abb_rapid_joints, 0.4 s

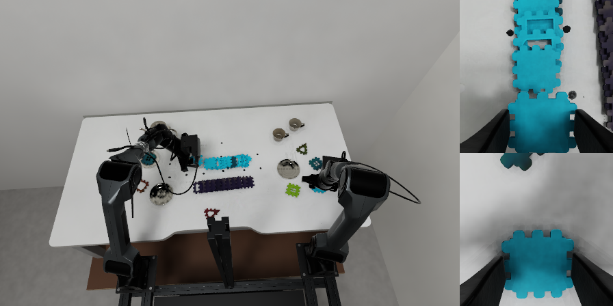R joints -15 102 -36 3 15 -6, 271 -383 13, 22 -5 -97, -23 -97 0, 52. L joints -12 123 -85 -35 53 97, 403 103 62, 1 -46 -89, -100 -1 -1, 52. Camera -161 -19 1024, 52 -1 -86, -7 -100 -2
T_ROB_R: MoveAbsJ [-14.9,102.1,-36.2,2.9,14.6,-6.0], vmax, fine, tool0;
T_ROB_R: g_MoveTo 51.6;
T_ROB_L: MoveAbsJ [-12.3,123.0,-85.1,-34.5,52.9,96.6], vmax, fine, tool0;
T_ROB_L: g_MoveTo 52.0;

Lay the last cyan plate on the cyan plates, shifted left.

T_ROB_R: MoveAbsJ [-14.9,102.1,-36.2,2.9,14.6,-5.9], vmax, fine, tool0;
T_ROB_R: g_MoveTo 44.4;
T_ROB_L: MoveAbsJ [-16.3,128.8,-87.8,-36.8,48.6,93.7], vmax, fine, tool0;
T_ROB_L: g_MoveTo 41.5;
